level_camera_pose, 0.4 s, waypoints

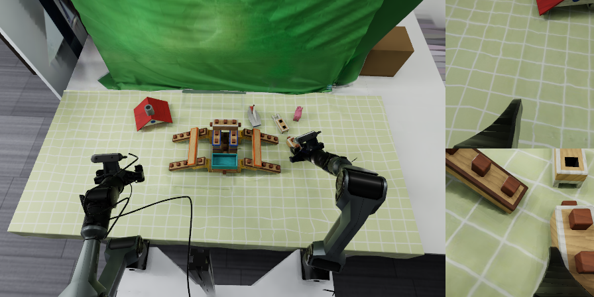R 296 956 492, -31 71 63, 89 0 45, 31. L -326 818 340, -7 74 67, 99 -2 12, 91. Camera 977, 0 89 46, 100 0 0
R574739373469571563589500545031 L419705335493574567599498512091

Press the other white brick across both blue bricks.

R573720366473567570590492543000 L419705335493574567599498512092
